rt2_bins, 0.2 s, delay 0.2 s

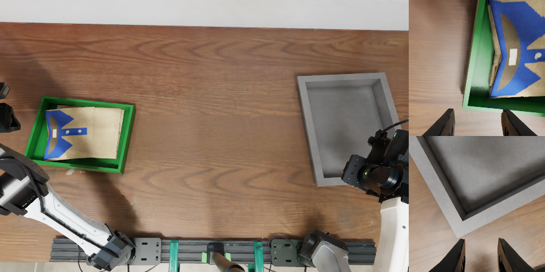R 196 -338 175, 30 -14 -94, -41 -91 0, 26. L 313 560 146, 10 -6 -99, 7 -100 7, 38. Camera 43 51 885, 32 -2 -95, 1 -100 2

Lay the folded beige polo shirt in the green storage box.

0 128 128 128 128 128 128 184 124 130 130 128 128 128 150
